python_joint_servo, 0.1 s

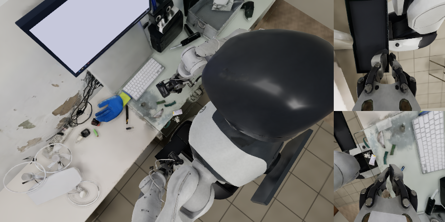R joints -23 -48 31 -127 -16 6 87, 316 -41 166, 14 42 -90, 94 -33 -1, 0. L joints 54 12 5 -137 85 -21 -1, 70 244 -3, -4 -53 -84, -100 10 -1, 2. Camera 147 190 983, 14 -16 -98, -76 -65 0
right.servo_j([-0.399, -0.838, 0.540, -2.215, -0.286, 0.103, 1.517])
right.gripper.move(0.000)
left.servo_j([0.937, 0.214, 0.095, -2.389, 1.478, -0.372, -0.010])
left.gripper.move(0.002)

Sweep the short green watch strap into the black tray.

right.servo_j([-0.343, -1.018, 0.375, -2.104, -0.294, 0.072, 1.518])
left.servo_j([0.921, 0.018, 0.088, -2.355, 1.386, -0.360, -0.173])
left.gripper.move(0.000)
